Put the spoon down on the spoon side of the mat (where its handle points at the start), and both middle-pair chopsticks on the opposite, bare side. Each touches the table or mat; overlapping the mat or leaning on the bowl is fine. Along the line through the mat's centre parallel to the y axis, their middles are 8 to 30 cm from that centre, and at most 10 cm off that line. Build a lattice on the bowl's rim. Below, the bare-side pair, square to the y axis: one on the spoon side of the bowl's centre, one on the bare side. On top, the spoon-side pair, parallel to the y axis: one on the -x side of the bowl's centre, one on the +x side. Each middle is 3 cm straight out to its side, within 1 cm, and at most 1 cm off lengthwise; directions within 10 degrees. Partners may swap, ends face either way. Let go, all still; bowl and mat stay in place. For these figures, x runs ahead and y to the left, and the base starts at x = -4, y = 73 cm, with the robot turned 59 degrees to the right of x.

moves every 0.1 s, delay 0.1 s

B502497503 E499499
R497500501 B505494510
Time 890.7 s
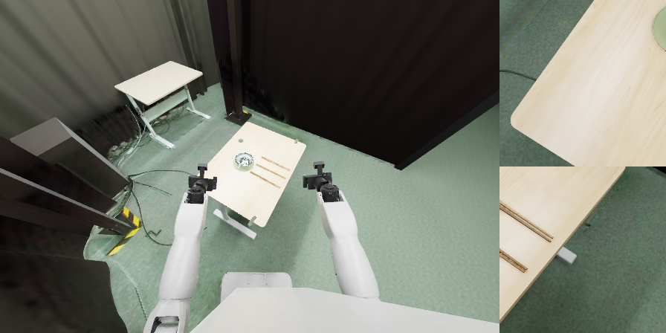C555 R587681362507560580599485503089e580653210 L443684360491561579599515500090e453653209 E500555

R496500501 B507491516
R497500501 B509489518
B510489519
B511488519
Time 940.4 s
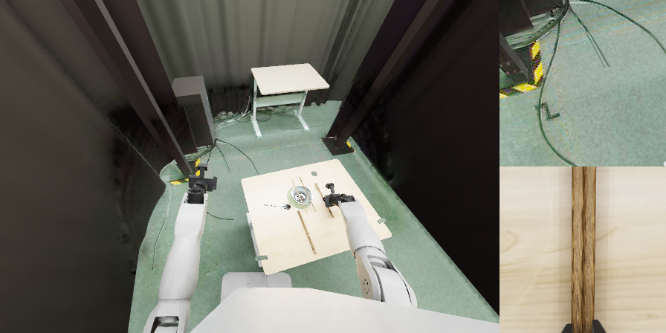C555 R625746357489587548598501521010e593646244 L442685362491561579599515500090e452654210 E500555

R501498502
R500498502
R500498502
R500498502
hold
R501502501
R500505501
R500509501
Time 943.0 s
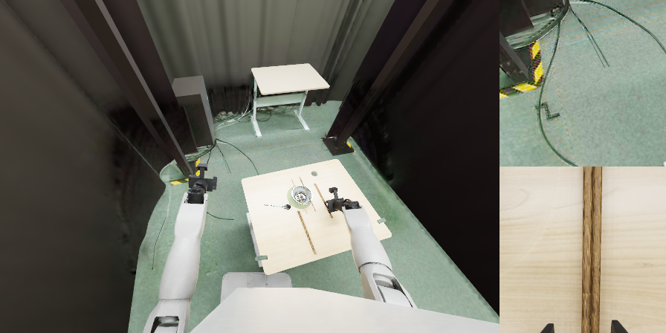C555 R626743346489586549597499523029e593650230 L442685362491561579599515500090e452654210 E500555

R480500471500501500495
R475498477
R470501476500500501495
R469501476499501501495
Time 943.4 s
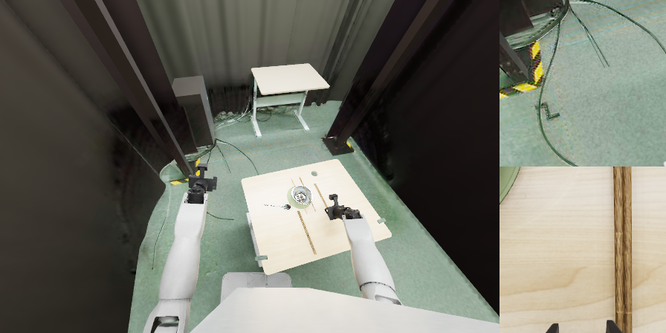C555 R622742337490586550598498521023e589652217 L442685362491561579599515500090e452654210 E500555

R468500475
R467501474500500500489
R468500475500500500489
R468500475
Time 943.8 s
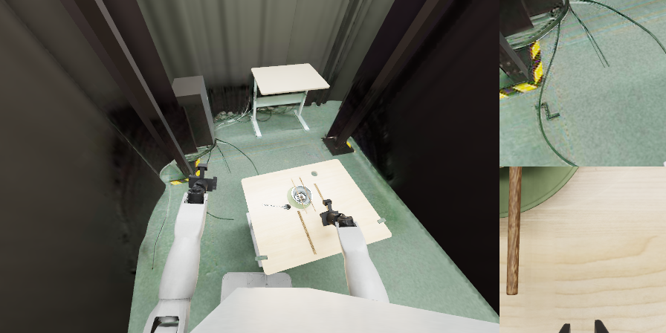C555 R610742328491586550598499521009e582653206 L442685362491561579599515500090e452654210 E500555

R468501475
R469500476
R472501477
R482501484500501501500
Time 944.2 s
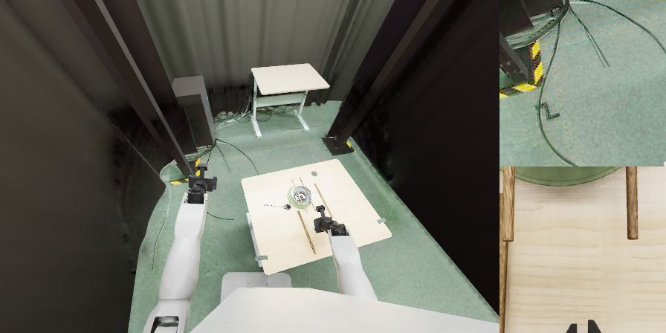C555 R598742319490586550598499521006e575653196 L442685362491561579599515500090e452654210 E500555

R487504488
R488505489e499498489
R489505490e501498490
R491503492
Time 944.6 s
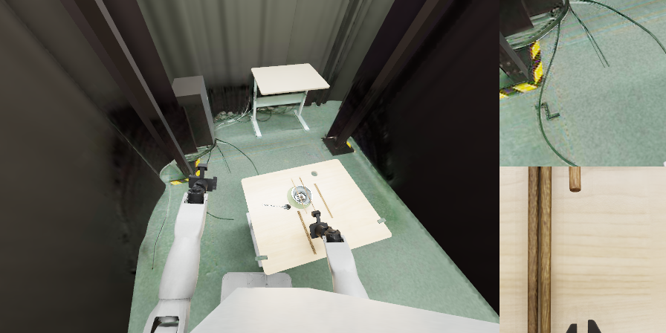C555 R591744313490587549598500519006e571652191 L442685362491561579599515500090e452654210 E500555

R494503493
R495502494
R495502496
R496504496
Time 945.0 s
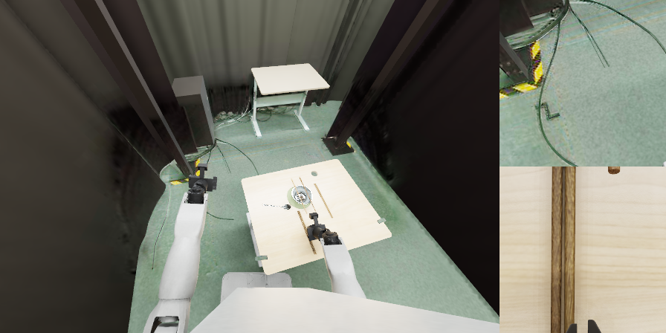C555 R589745311490586549598500520006e571652189 L442685362491561579599515500090e452654210 E500555

R497505496
R497506495
R497504496e505499497
R498502498e506500498
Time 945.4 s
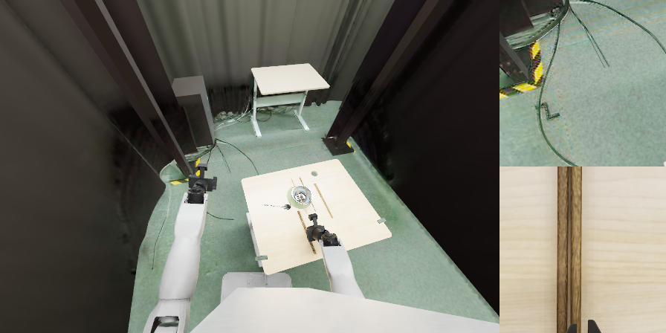C555 R588747310490586550598500520006e571652188 L442685362491561579599515500090e452654210 E500555

hold
hold
R502500500
hold
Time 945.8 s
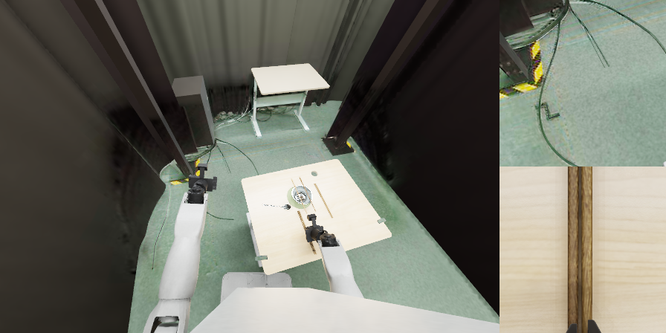C555 R587747310490586550598500520006e571652188 L442685362491561579599515500090e452654210 E500555

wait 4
R499502500
R498503499
R498507499
R497510500
R499511500
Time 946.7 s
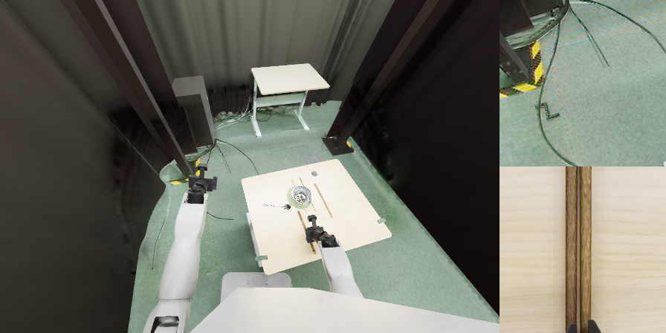C555 R587749309490586550598500520006e572652188 L442685362491561579599515500090e452654210 E500555

R500510500
R501509497
R500508495
R500507493498501499540e505500499
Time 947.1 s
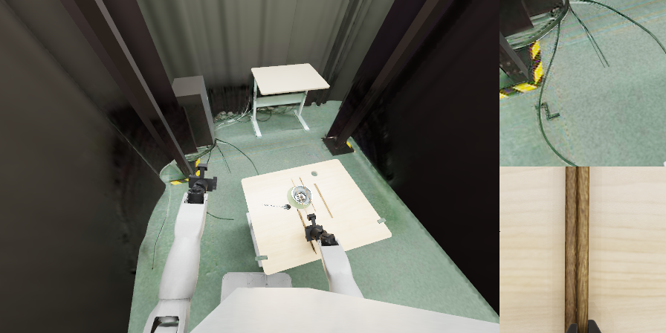C555 R587749312489585552598500520006e572652190 L442685362491561579599515500090e452654210 E500555

R501507493498501499540e505500498
R496508492497499501527
R498508491497500500508
R496507492
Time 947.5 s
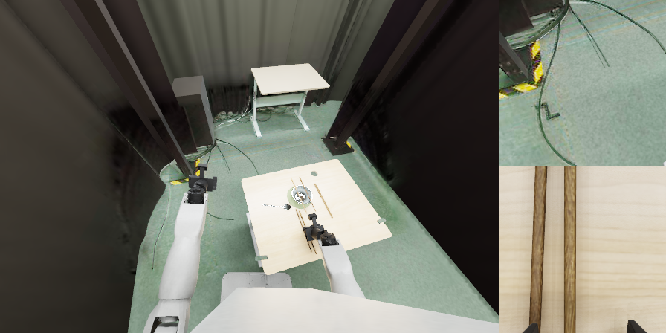C555 R589749312491585552598498519046e573652190 L442685362491561579599515500090e452654210 E500555

R496507492
R496507492
R496507492
R496503493
R496500493
R497491499498500500496
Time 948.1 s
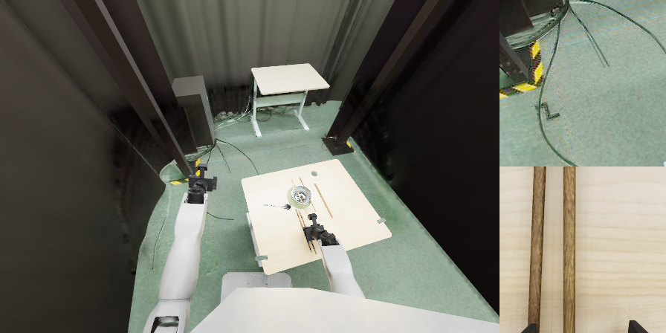C555 R589749312491585551598498519047e573652190 L442685362491561579599515500090e452654210 E500555

R499483507
R501477519500500500483
R502474528502500500486
R503478527502500500494
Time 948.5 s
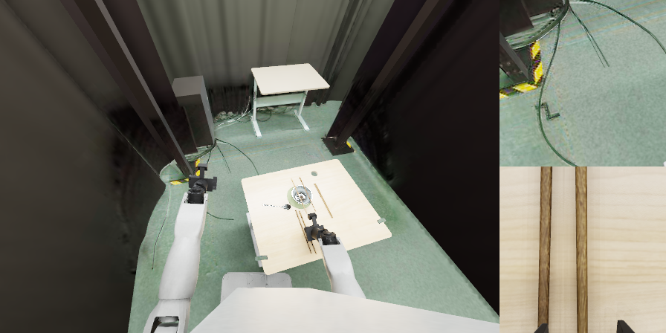C555 R588746311490588547598501519031e573652189 L442685362491561579599515500090e452654210 E500555

R503483522
R502491511
R501494506
R500497502
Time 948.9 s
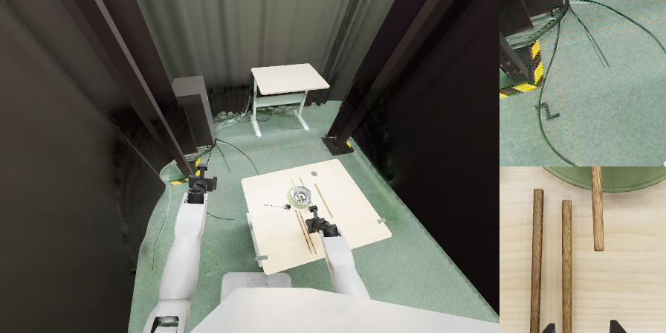C555 R589740319490587549598500519028e574653193 L442685362491561579599515500090e452654210 E500555

R500497503
R500497503
R500497503
R500497503
R500498503
hold
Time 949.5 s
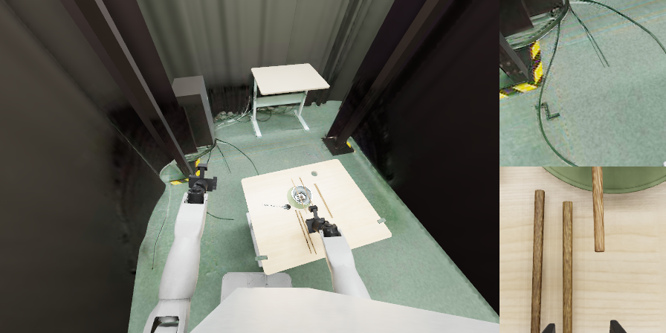C555 R588740319490587549598500519028e574653193 L442685362491561579599515500090e452654210 E500555

hold
R500503496498500499500
R500505493497500499500
R500511486492500498500
R502516480489500497500
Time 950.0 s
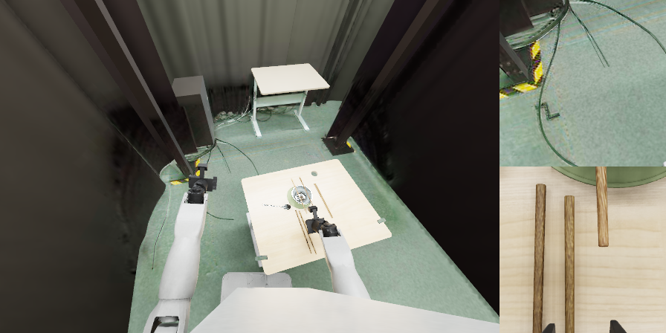C555 R588741317491588546598500519028e575653193 L442685362491561579599515500090e452654210 E500555

R502519479489500498500
R502519480490500498500
R502516486493500499500
R501513491497500500500
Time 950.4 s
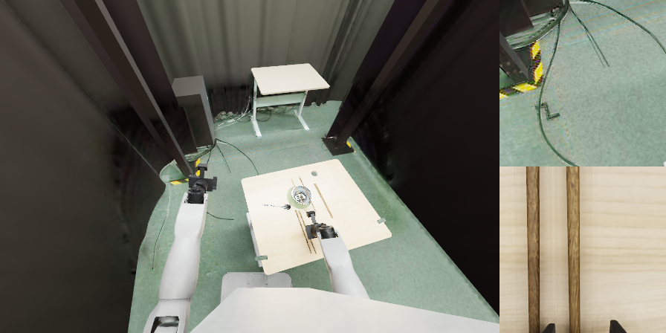C555 R589748308494594532598499519028e576653193 L442685362491561579599515500090e452654210 E500555

R501508496
R500505498e492501502
R500503499500500500472e492501502
R497502500500500500472
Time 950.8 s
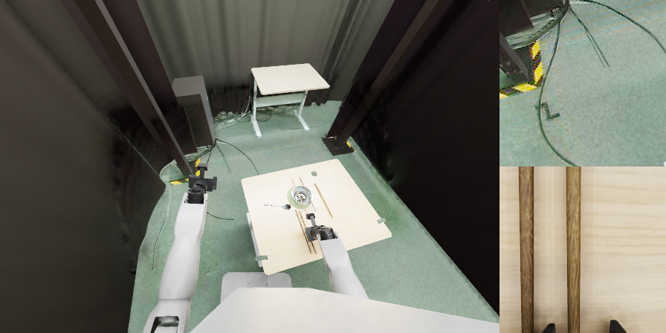C555 R590751306495595530598499520021e575653193 L442685362491561579599515500090e452654210 E500555

R498502500500500500486
hold
hold
hold
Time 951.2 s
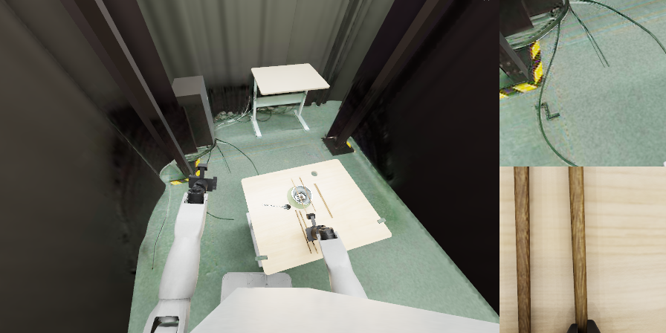C555 R590751307495595530598499519005e575653193 L442685362491561579599515500090e452654210 E500555

R499496499
R499491499500499500496
R499486500500494500496
R500484501500490499496
R506490499500486497496
R509495500501483496496e529496498
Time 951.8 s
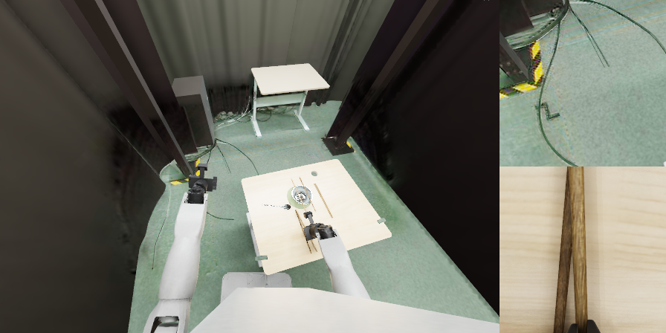C555 R586747308491595530595500530005e579652192 L442685362491561579599515500090e452654210 E500555

R510497501502481496496e530496501
R506498501502481497496
R504498500501481497496
R506498501501481497496
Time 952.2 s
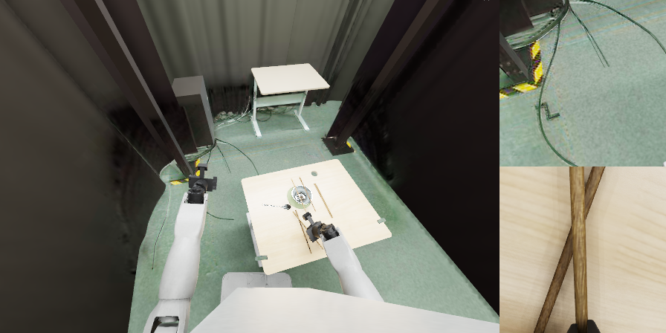C555 R587746307487595529584495554005e591650192 L442685362491561579599515500090e452654210 E500555

R507491511502481497496
R507484520502481497496
R506475531503482497496
R506469538504482498496
